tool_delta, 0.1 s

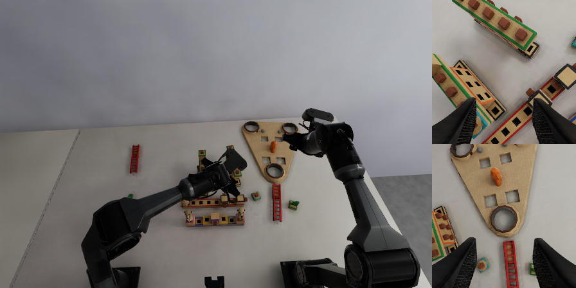R 264 587 443, 1 85 53, 96 14 -25, 50. L 3 702 400, 8 87 49, 69 31 -66, 50. Camera 887, -2 79 62, 100 3 0

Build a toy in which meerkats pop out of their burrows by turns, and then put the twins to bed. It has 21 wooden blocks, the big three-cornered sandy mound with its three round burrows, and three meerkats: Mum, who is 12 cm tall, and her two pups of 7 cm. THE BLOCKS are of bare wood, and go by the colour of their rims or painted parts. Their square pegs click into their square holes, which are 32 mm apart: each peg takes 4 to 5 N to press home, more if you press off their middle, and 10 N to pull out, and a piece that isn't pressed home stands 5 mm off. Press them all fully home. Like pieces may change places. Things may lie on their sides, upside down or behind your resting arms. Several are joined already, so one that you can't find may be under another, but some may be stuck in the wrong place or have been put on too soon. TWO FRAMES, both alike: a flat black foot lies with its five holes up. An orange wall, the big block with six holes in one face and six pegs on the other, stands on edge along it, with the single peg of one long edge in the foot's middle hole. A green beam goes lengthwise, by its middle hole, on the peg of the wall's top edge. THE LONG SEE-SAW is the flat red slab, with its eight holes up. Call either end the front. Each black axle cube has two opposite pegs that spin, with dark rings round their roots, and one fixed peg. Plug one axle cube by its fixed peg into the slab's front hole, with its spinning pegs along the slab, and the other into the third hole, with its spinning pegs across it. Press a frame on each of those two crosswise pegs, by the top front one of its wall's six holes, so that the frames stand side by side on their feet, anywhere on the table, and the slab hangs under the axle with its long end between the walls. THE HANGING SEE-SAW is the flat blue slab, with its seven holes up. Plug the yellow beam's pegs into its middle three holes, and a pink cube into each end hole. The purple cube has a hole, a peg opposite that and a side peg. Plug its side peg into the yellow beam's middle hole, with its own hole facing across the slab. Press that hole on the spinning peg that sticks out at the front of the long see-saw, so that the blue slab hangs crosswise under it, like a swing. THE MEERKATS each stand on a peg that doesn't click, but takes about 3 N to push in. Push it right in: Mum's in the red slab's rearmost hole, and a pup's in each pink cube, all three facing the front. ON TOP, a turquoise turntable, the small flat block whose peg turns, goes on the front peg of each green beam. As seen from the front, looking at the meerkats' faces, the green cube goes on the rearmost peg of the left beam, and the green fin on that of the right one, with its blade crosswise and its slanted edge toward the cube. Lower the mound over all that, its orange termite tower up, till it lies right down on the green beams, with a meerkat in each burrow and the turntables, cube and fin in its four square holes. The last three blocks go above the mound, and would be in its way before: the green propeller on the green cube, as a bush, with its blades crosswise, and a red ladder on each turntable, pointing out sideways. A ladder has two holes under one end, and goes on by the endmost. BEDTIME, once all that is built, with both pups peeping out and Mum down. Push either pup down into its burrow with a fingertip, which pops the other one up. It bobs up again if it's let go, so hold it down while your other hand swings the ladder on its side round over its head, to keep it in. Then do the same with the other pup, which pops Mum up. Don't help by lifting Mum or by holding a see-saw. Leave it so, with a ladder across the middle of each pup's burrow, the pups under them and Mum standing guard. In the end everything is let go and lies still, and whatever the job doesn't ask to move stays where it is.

R500500500500500500500 L495514508495494476499
